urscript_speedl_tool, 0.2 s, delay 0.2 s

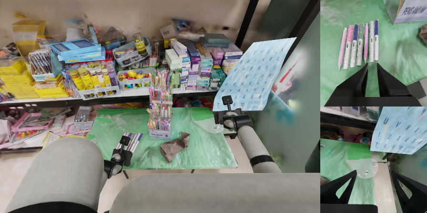R 353 611 527, 15 65 74, 98 -22 -1, 89. L -192 754 370, 20 77 61, 95 0 -31, 22. Base. Camera 781, -1 71 70, 100 2 0

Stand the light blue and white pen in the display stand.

speedl(in_tool([0.000, 0.000, 0.000, 0.00, 0.00, 0.00]), a=5) # right
rq_move(2) # right
speedl(in_tool([0.017, -0.013, -0.002, 0.02, 0.06, 0.00]), a=5) # left
rq_move(207) # left
set_base([0.000, 0.000, 0.00])
